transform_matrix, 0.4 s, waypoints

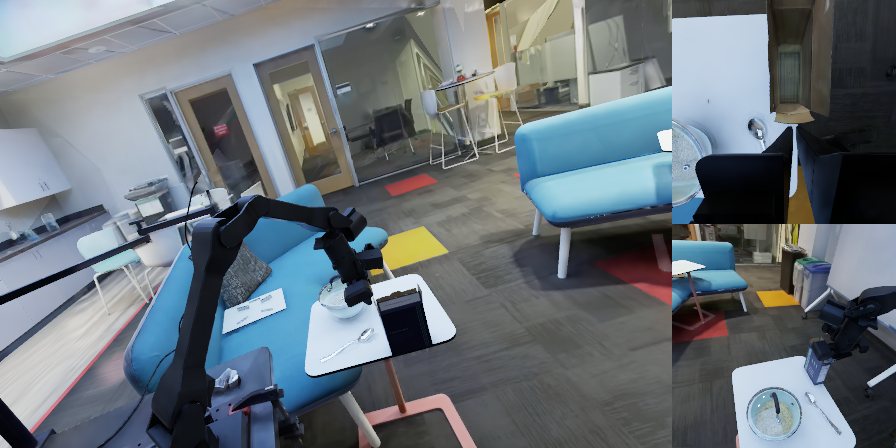R 389 244 165, 20 -5 -98, -23 -97 0, 3. Camera 256 -441 623, 16 93 -33, 92 -26 -29
matrix: 0.953 -0.226 0.204 0.389 -0.221 -0.974 -0.045 0.244 0.209 -0.002 -0.978 0.165; gripper: 0.003

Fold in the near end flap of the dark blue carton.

matrix: 0.950 -0.235 0.204 0.412 -0.230 -0.972 -0.047 0.239 0.209 -0.002 -0.978 0.161; gripper: 0.000
